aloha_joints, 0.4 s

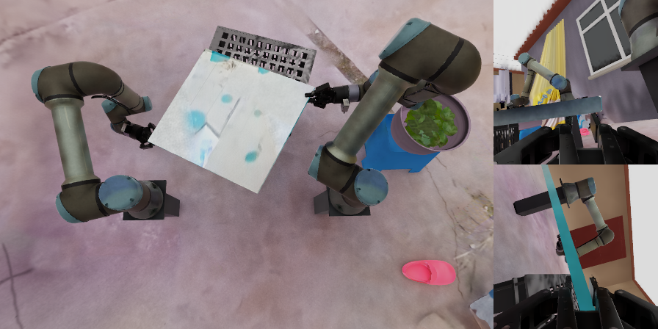R joints 57 -47 114 -73 -36 -68, 441 -282 397, -4 100 -5, 28 6 96, 27. L joints 102 -12 89 -47 -137 36, 298 411 276, -43 -83 35, -90 38 -21, 29. Camera -140 -5 1465, 25 0 -97, -2 -100 0
[1.787, -0.207, 1.554, -0.821, -2.387, 0.635, 0.33, 0.987, -0.820, 1.982, -1.274, -0.633, -1.185, 0.31]

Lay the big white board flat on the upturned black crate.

[1.776, -0.217, 1.533, -0.770, -2.409, 0.640, 0.33, 1.003, -0.784, 1.904, -1.208, -0.617, -1.188, 0.00]
